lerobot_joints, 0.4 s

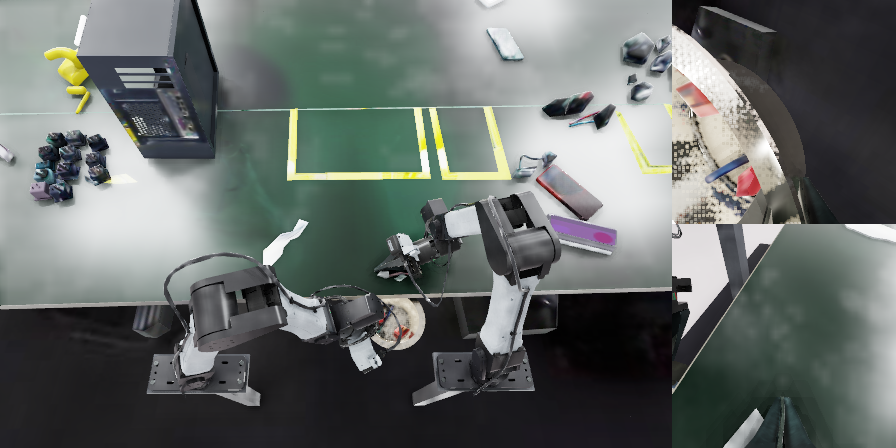R joints 13 117 51 -30 -67 -98, 236 -97 12, -25 89 -39, 96 27 1, 0. L joints -74 113 45 10 0 85, 110 -73 -55, 15 -51 -85, -31 79 -53, 13. Camera -124 27 939, 46 -2 -89, -1 -100 1
{"right_j1.pos": 13.1, "right_j2.pos": 116.6, "right_j3.pos": 50.6, "right_j4.pos": -30.0, "right_j5.pos": -67.2, "right_j6.pos": -97.6, "right_grip.pos": 0, "left_j1.pos": -74.0, "left_j2.pos": 113.3, "left_j3.pos": 45.1, "left_j4.pos": 10.2, "left_j5.pos": -0.2, "left_j6.pos": 85.0, "left_grip.pos": 13}

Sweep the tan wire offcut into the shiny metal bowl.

{"right_j1.pos": 15.5, "right_j2.pos": 107.0, "right_j3.pos": 35.9, "right_j4.pos": -21.4, "right_j5.pos": -64.1, "right_j6.pos": -90.0, "right_grip.pos": 0, "left_j1.pos": -74.0, "left_j2.pos": 113.3, "left_j3.pos": 45.0, "left_j4.pos": 10.3, "left_j5.pos": -0.2, "left_j6.pos": 85.1, "left_grip.pos": 0}
